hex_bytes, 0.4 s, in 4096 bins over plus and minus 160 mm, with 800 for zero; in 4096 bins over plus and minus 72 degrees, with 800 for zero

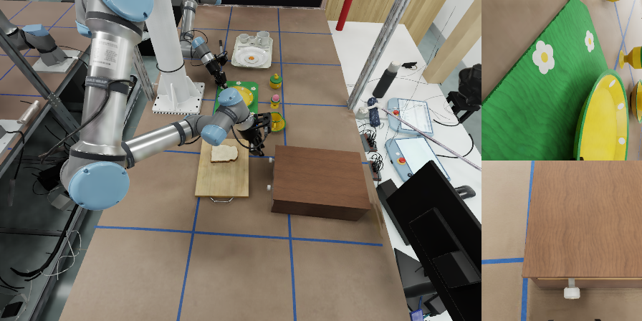R 91 834 630, 42 90 -5, -11 0 -99, 42. L -84 974 1201, 54 57 -62, 37 -82 -44, 4. Camera 1003, 0 82 57, 100 0 0

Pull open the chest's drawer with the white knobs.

855800A4D80080080084D7FF838635800800800D65
